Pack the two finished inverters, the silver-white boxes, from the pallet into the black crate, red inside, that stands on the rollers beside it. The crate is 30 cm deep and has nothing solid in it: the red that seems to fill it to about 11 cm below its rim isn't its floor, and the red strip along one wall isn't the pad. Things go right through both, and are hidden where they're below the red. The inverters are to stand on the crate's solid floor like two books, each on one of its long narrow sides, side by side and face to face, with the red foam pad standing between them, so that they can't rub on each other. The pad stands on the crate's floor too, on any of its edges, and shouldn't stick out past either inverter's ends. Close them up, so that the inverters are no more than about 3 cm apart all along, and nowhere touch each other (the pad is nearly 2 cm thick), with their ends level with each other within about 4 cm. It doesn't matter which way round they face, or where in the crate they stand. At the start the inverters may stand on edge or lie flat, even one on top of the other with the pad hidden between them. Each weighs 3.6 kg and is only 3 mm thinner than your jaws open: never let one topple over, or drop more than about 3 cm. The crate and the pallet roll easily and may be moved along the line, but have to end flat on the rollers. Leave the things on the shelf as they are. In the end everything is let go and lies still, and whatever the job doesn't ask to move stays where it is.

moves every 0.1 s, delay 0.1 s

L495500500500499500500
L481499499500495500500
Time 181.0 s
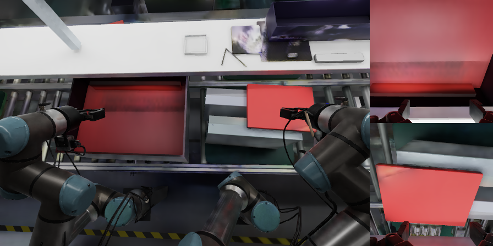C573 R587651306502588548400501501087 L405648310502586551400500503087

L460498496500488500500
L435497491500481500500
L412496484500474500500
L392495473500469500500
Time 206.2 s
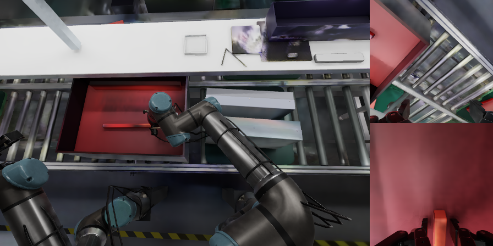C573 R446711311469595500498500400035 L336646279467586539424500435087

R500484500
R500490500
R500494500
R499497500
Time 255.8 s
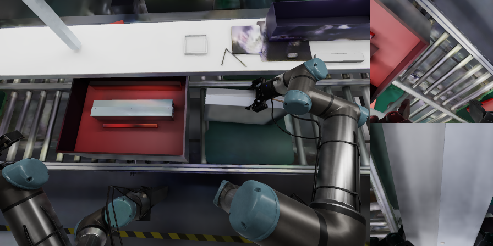C573 R559700337451587504491500400086 L336646279467586539424500435087

R499495500
R499495500
R499494501
R500493502
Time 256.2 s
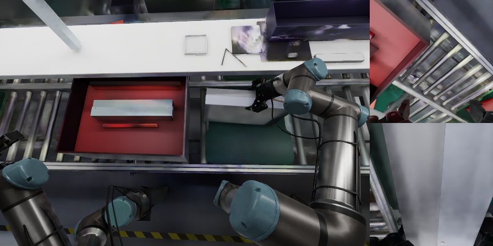C573 R559700337450587504491499400086 L336646279467586539424500435087

R500493502
R500492502
R499491502
R499489502
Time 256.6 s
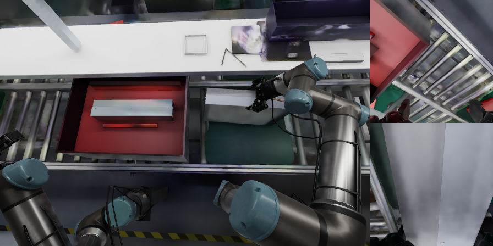C573 R559699337450587503491499400086 L336646279467586539424500435087

R499487502
R499483501
R498479500
R497475499
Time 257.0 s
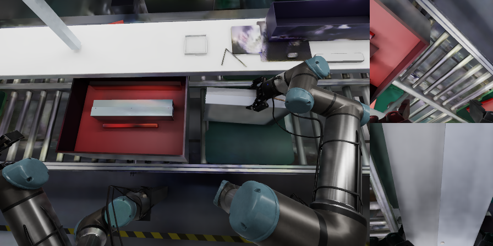C573 R559697337450587503491499400086 L336646279467586539424500435087

R496473498
R496472497
R495471496501499500490
R495471496
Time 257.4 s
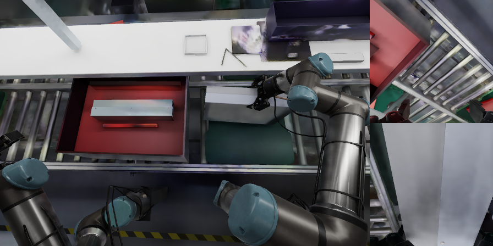C573 R559692336450587503491499400086 L336646279467586539424500435087

R495471496
R495472496
R495472496
R495472496
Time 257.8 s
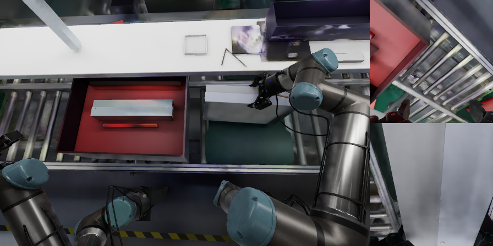C573 R558686335450587503492499400086 L336646279467586539424500435087

R495471496
R495471496501499500490
R494471496
R494471496
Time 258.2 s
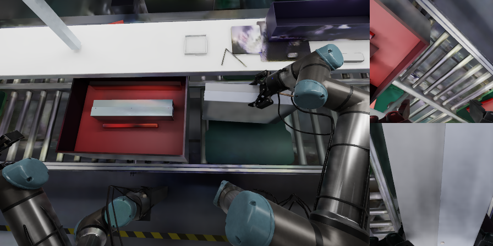C573 R557680333450587502492498400086 L336646279467586539424500435087

R494472496
R494472495
R495472495
R495471495502499500490
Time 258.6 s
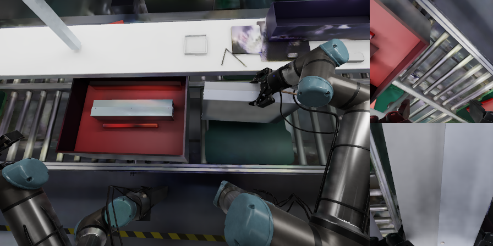C573 R556675332450587502493498400086 L336646279467586539424500435087

R495471495
R495471495
R494471496
R494472496
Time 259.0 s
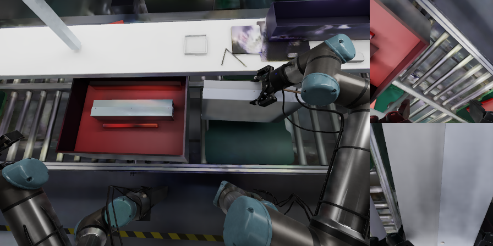C573 R555669331450587502493499400086 L336646279467586539424500435087

R494472496
R494472495501499500490
R494471495
R494471495
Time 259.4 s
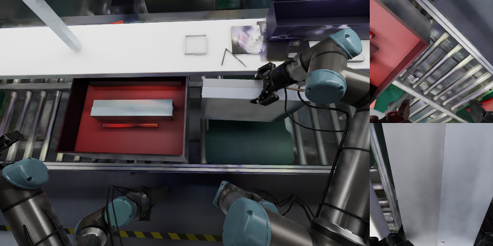C573 R554663330450587502494499400086 L336646279467586539424500435087

R494471495
R494471495
R494472495
R494472495501499500490
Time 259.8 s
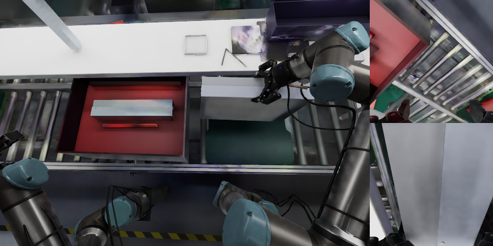C573 R553658329450587502494499400086 L336646279467586539424500435087

R494472495
R494472495
R494472495
R494472495
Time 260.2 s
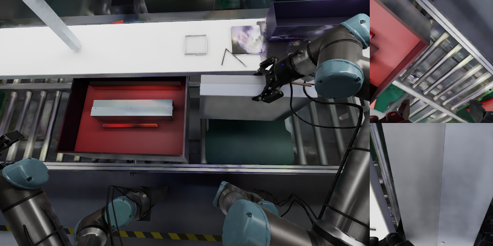C573 R552652327450587501495499400086 L336646279467586539424500435087

R494472495501499500490
R495473495
R495473495
R495474495
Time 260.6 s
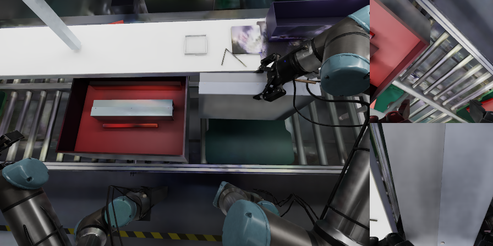C573 R550646326450587501496499400086 L336646279467586539424500435087

R495473495
R494473495501499500490
R494473495
R494473495
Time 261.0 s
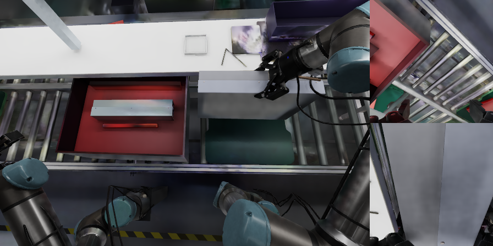C573 R550640325450587501496499400086 L336646279467586539424500435087

R494474495
R494474495
R495474495501499500490
R495473495
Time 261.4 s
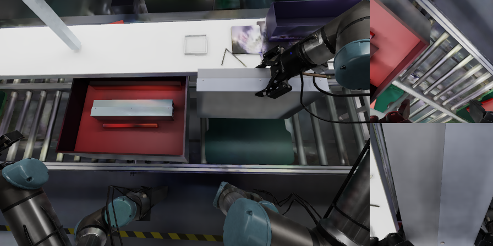C573 R548634323450587501497499400086 L336646279467586539424500435087

R495473495
R494473495
R494473495
R494474495501499500490
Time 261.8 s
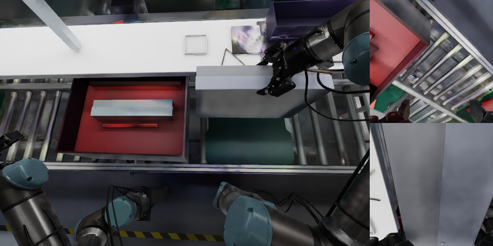C573 R548629322450587500497499400086 L336646279467586539424500435087

R495479496
R496485497
R497491499
R498494499
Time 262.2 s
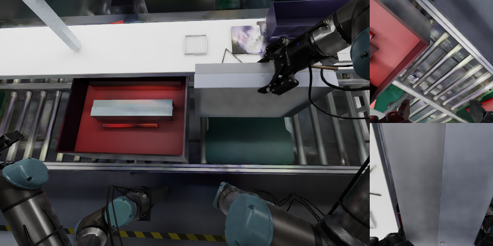C573 R547624321450587500498499400086 L336646279467586539424500435087

R498496500
R499497500
R499497500
R499497500
R499497500
R499497500
R499498500
R499498500
R499498500
R499498500
R499498500
R493498499
R487498498
R481498497
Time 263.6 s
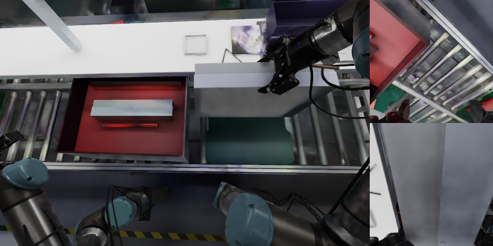C573 R546623321450587500498499400086 L336646279467586539424500435087

R477497495
R475497494
R474497494
R474497494
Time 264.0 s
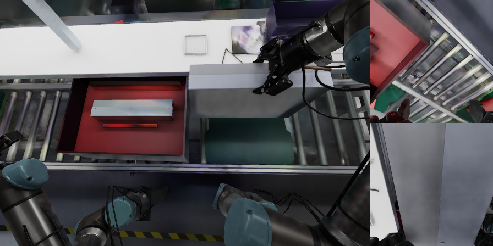C573 R542623320451587500498499400086 L336646279467586539424500435087

R473497494
R478497495
R478497495
R478497495
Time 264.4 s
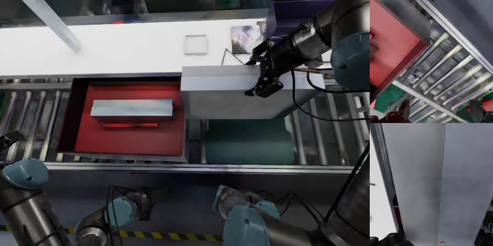C573 R536623319451587500498499400086 L336646279467586539424500435087

R476497495
R475497495
R474497494
R474497494
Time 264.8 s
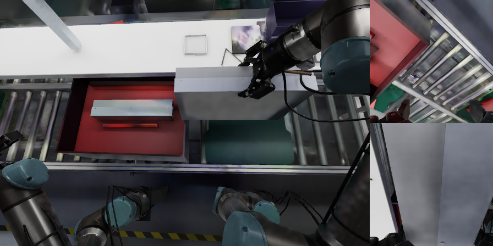C573 R531623318451587500498499400086 L336646279467586539424500435087

R473497494
R473497494
R478497495
R478497495
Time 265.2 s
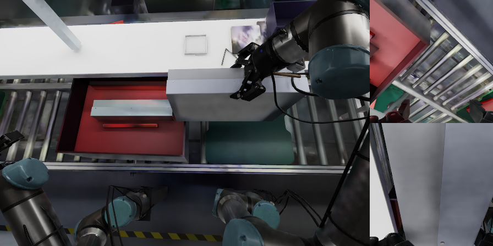C573 R525623317451587500498499400086 L336646279467586539424500435087

R478497495
R476497494
R475497494
R474497494
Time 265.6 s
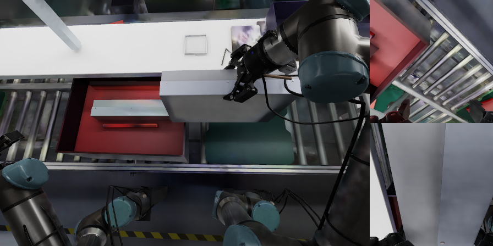C573 R520623316451587500498499400086 L336646279467586539424500435087

R474497494
R474497494
R473497494
R478497495
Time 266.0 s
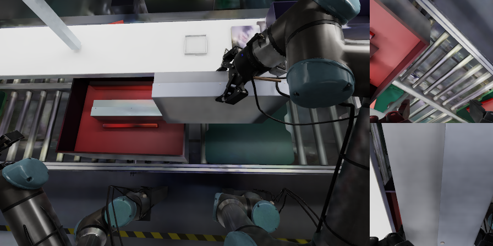C573 R515624315451587500498499400086 L336646279467586539424500435087

R478497495
R478496495
R476496494
R475496494
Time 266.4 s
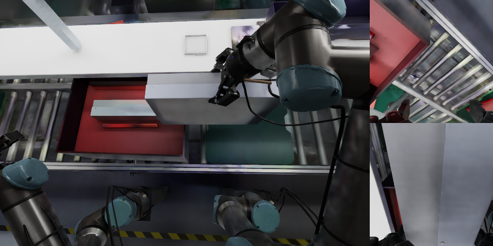C573 R510624314451587500498499400086 L336646279467586539424500435087

R474496494
R474497494
R474497494
R473497493
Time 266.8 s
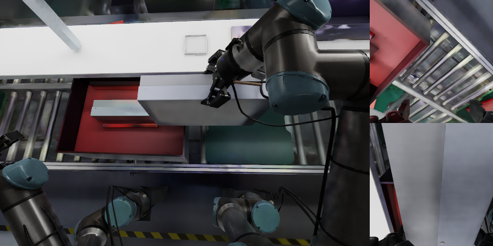C573 R503624313451587500498499400086 L336646279467586539424500435087

R478496494
R478496494
R478496495
R476497495
